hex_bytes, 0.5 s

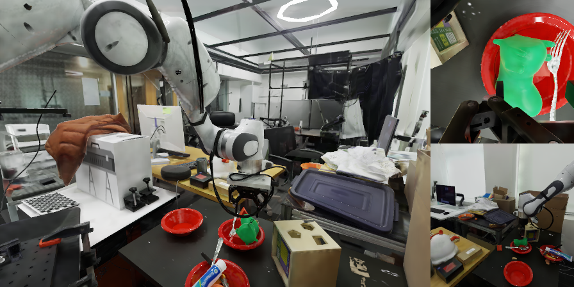R 115 399 645, -2 100 -2, -96 -1 28, 72. Camera 533, 0 20 98, 100 1 0

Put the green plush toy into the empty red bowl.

8037F996D8027F47F12FC
